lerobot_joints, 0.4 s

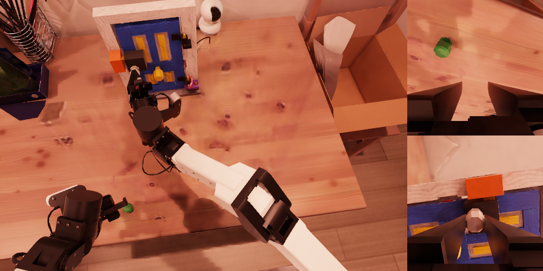R joints 42 153 123 33 32 95, 595 107 183, 98 18 3, -1 -14 99, 24. L joints -21 74 41 -28 -16 -33, 293 239 79, 51 10 -86, -26 97 -4, 39. Camera 152 -4 752, 40 -7 -91, -16 -99 0
{"right_j1.pos": 42.2, "right_j2.pos": 152.7, "right_j3.pos": 123.1, "right_j4.pos": 32.7, "right_j5.pos": 31.7, "right_j6.pos": 95.1, "right_grip.pos": 27, "left_j1.pos": -21.1, "left_j2.pos": 74.0, "left_j3.pos": 40.5, "left_j4.pos": -28.0, "left_j5.pos": -15.9, "left_j6.pos": -33.0, "left_grip.pos": 44}

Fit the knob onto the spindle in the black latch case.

{"right_j1.pos": 42.2, "right_j2.pos": 152.7, "right_j3.pos": 123.1, "right_j4.pos": 32.7, "right_j5.pos": 31.7, "right_j6.pos": 95.1, "right_grip.pos": 0, "left_j1.pos": -31.5, "left_j2.pos": 77.9, "left_j3.pos": 40.9, "left_j4.pos": -27.7, "left_j5.pos": -25.8, "left_j6.pos": -45.2, "left_grip.pos": 43}
